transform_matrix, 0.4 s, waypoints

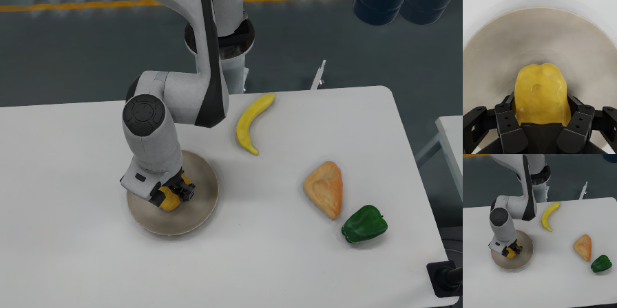R 573 -219 32, 0 0 -100, -67 -74 0, 57. Camera 930 -149 859, -46 10 -88, 19 98 1
matrix: 0.740 -0.673 -0.002 0.573 -0.673 -0.740 0.001 -0.219 -0.002 0.000 -1.000 0.032; gripper: 0.057

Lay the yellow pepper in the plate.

matrix: 0.740 -0.673 -0.007 0.572 -0.673 -0.740 0.002 -0.217 -0.007 0.003 -1.000 0.034; gripper: 0.085
